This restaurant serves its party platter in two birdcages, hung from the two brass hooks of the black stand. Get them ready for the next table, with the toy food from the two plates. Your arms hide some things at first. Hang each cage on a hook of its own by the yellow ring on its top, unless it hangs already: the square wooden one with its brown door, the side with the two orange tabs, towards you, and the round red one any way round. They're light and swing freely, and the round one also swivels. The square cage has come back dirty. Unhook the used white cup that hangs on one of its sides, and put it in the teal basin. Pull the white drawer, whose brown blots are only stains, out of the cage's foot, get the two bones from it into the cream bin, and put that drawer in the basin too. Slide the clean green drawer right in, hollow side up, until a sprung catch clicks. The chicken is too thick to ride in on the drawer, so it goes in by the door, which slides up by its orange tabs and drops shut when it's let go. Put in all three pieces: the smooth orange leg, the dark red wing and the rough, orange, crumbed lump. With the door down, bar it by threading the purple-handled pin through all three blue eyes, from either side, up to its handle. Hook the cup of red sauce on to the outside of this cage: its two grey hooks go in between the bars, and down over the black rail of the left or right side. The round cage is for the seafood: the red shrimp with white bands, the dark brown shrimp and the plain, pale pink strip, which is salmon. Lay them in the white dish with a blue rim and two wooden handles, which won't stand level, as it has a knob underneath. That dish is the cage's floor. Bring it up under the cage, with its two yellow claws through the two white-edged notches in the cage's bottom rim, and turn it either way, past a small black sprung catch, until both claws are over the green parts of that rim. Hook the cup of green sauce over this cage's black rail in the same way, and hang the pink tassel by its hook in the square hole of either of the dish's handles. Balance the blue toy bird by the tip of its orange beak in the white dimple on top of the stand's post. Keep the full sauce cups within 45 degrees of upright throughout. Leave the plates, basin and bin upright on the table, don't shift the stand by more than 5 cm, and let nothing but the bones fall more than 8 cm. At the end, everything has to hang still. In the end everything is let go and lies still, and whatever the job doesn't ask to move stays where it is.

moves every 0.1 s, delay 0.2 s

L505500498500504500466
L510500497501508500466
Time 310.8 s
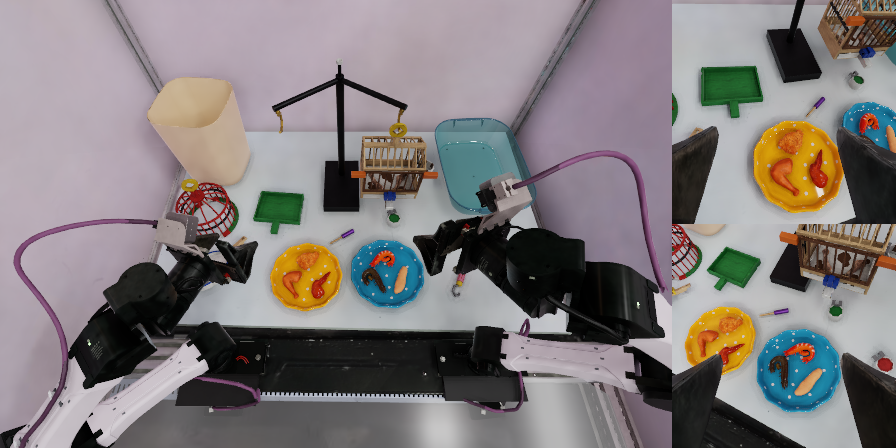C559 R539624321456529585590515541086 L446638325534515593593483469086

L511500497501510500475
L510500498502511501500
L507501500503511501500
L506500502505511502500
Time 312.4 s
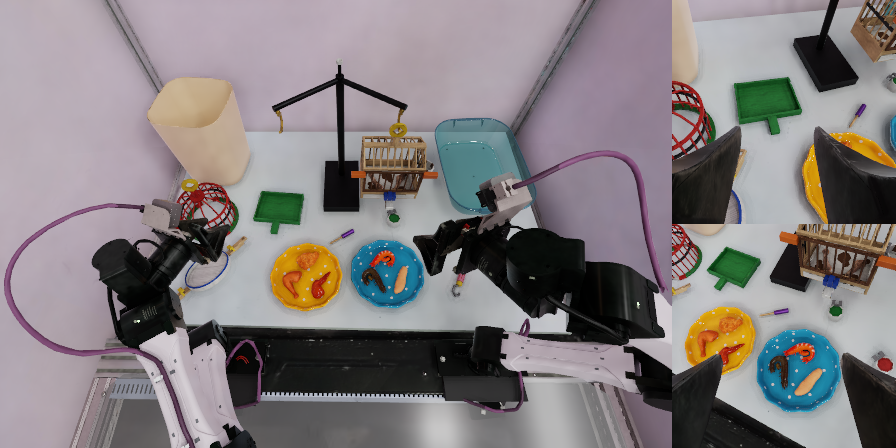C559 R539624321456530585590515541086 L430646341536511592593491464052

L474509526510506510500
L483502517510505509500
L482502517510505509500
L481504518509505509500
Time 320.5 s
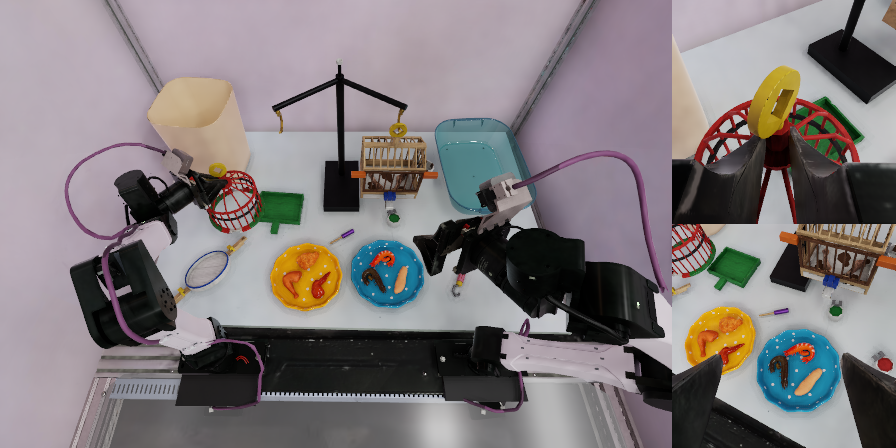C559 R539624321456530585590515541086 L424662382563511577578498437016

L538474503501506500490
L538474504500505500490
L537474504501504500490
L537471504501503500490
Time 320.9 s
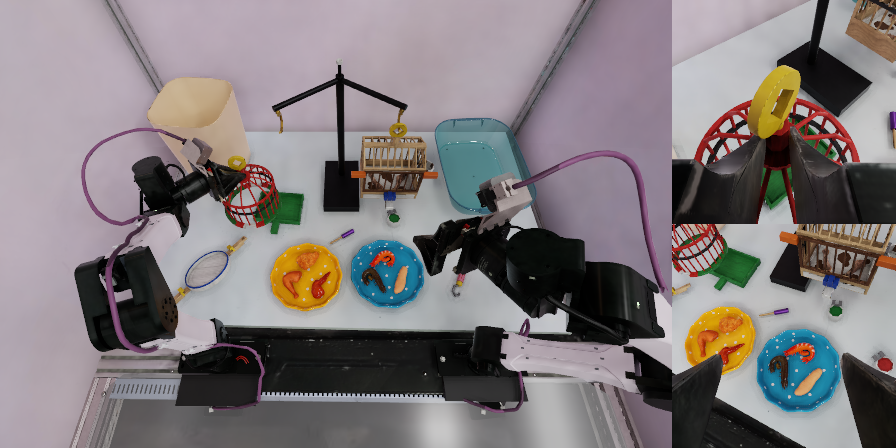C559 R539624321456530585590515541086 L437657383571511570570498429016

L536471504502501500490
L534471505502501500490
L524474504
L517476504503498499490
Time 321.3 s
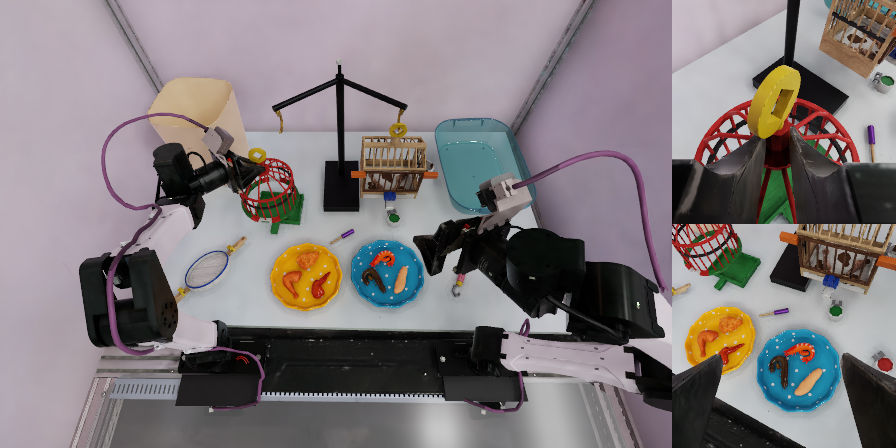C559 R539624321456530585590515541086 L451653384576512564565498424016

L513479503503498499490
L514480503503498499490
L514479502503499499490
L511479503503498499490
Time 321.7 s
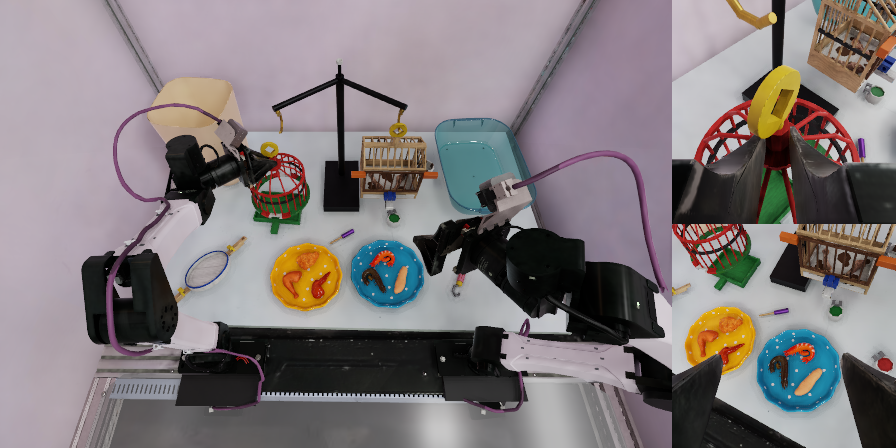C559 R539624321456530585590515541086 L457649385577511563564498423016

L507482503503498499490
L506484502502498500490
L506485502
L506485502503499500490
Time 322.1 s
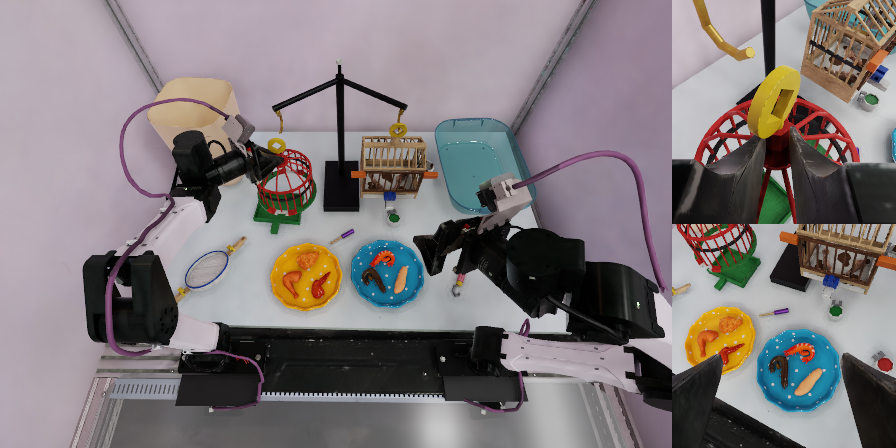C559 R539624321456530585590515541086 L462647386578510562562499422016

L507485502503499499490
L504487502503499499490
L502487502503498499490
L500488502503498499490
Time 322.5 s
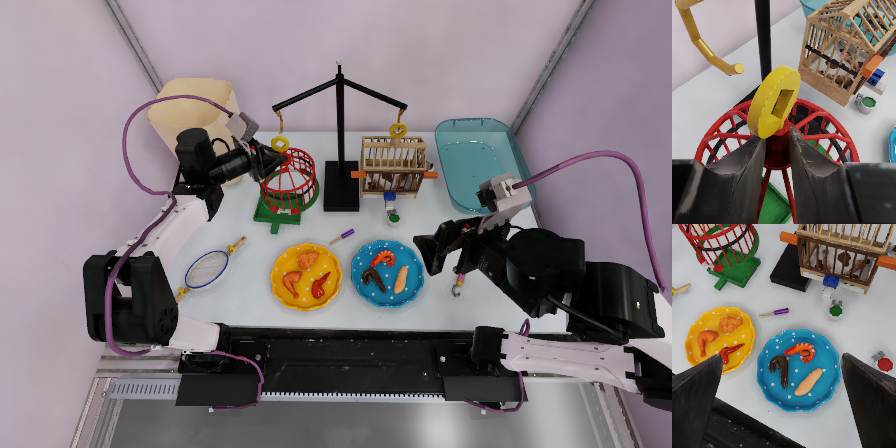C559 R539624321456530585590515541086 L464645386578511561562499421016

L499488503503498499490
L499488502503498499490
L500488502503498499490
L500488502503498500490
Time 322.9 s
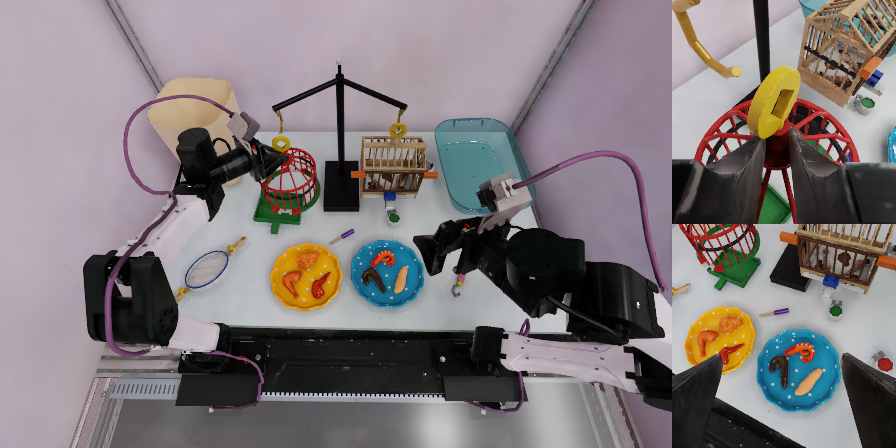C559 R539624321456530585590515541086 L464645386578511561562499421016

L500489501503499500490
L499491501503499500490
L499494499
L499496499
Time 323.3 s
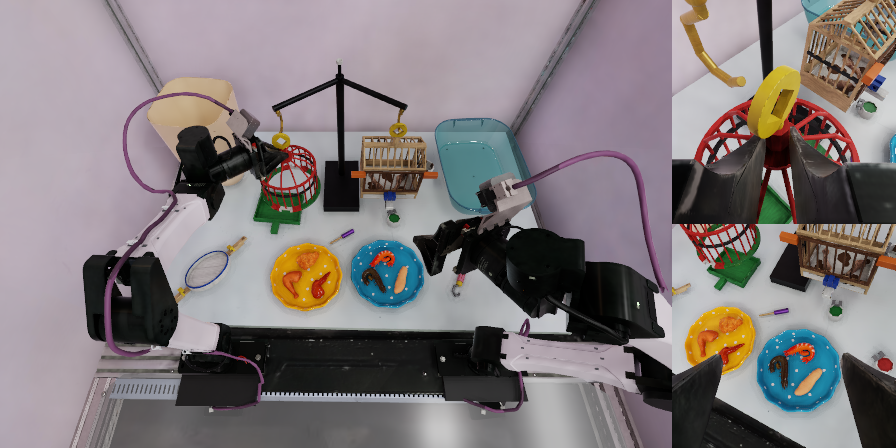C559 R539624321456530585590515541086 L465644386577510563563499422016

L500496498
L500498499
hold
hold
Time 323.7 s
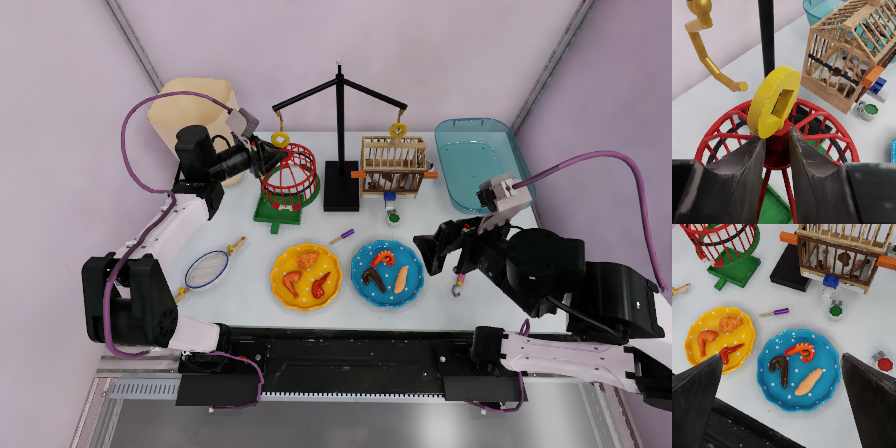C559 R539624321456530585590515541086 L464642386577509563563500423016

L500502500
L500503500
L500503500
L500503500
L500503499
L500503499
L498504502
L496504504
L495504509500501500490
L496505514500502500490
L497506519
L497506522
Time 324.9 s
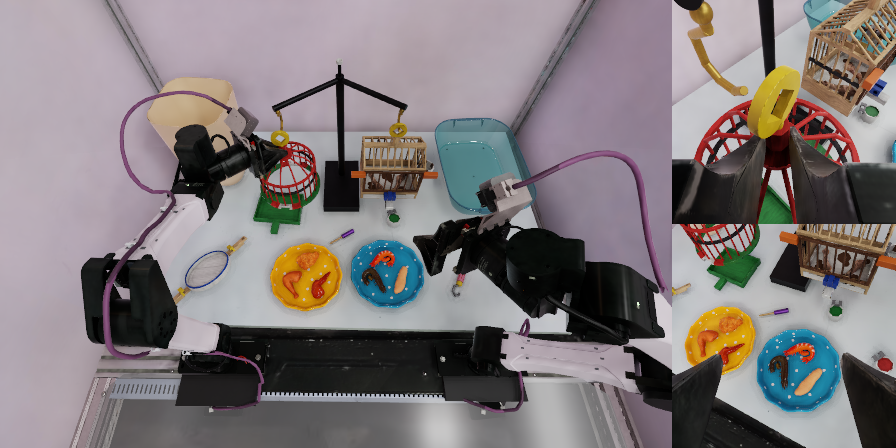C559 R539624321456530585590515541086 L464642387577508563563501423016

L498504516
L498503514
L498504513
L498504513
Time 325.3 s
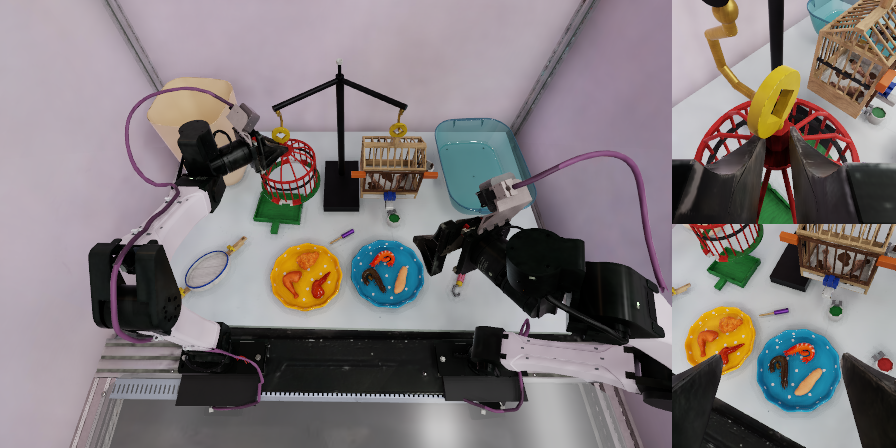C559 R539624321456530585590515541086 L464643391577509563563500422016

L497506514
L497505513
L497503514
L498503513
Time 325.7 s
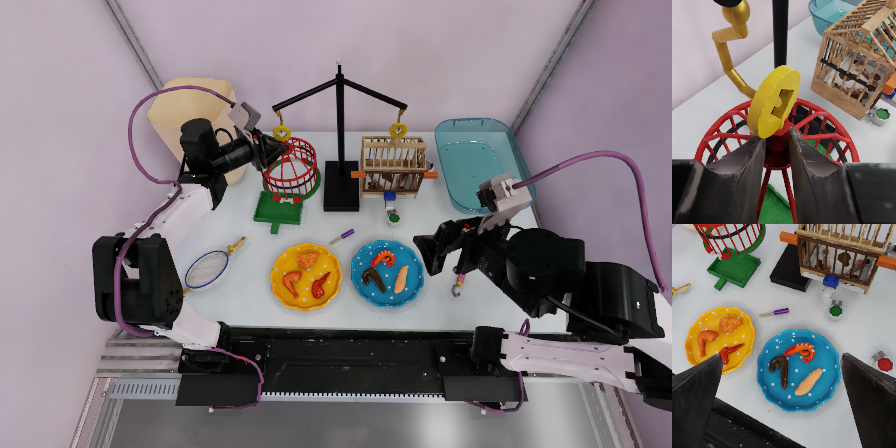C559 R539624321456530585590515541086 L464644393578508562563500422016

L498503512
L498503509
L498503507
L498502506
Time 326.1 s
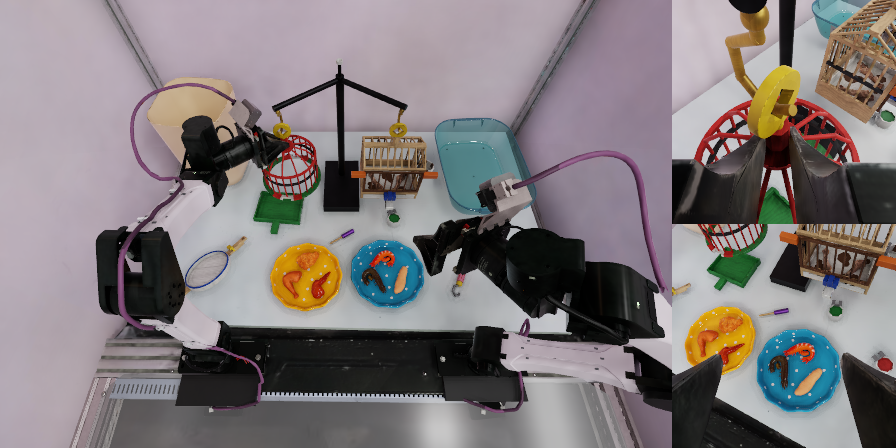C559 R539624321456530585590515541086 L464645396578508563563501422016

L498502506
L498502506
L498503505
L498503502
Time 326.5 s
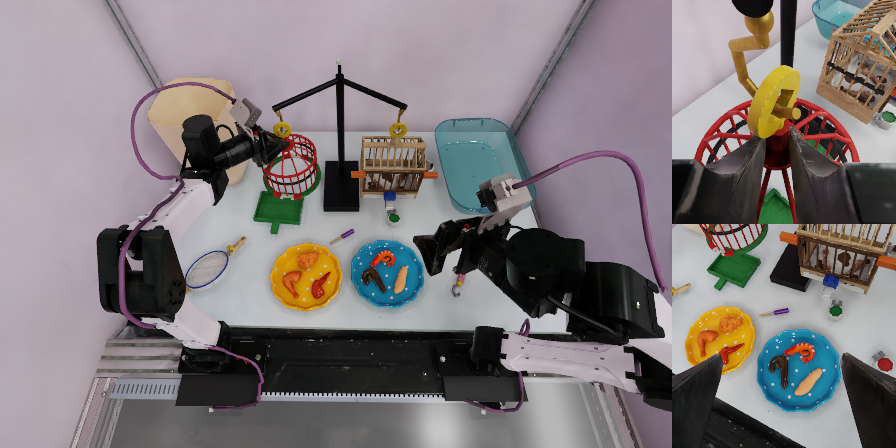C559 R539624321456530585590515541086 L464644396578508562562501422016

hold
hold
hold
hold
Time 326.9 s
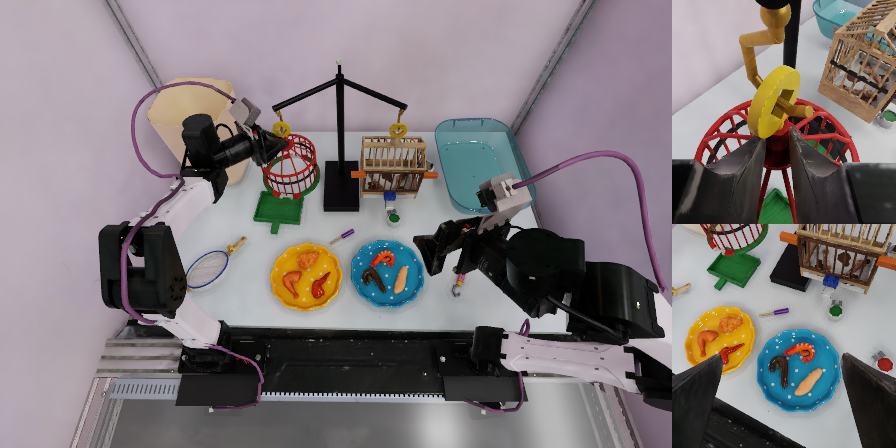C559 R539624321456530585590515541086 L464645397578508562562500422016

hold
R496502500499496499472 L500502500
R492504499498493497472 L500504500
R491508505497491496480 L500506500
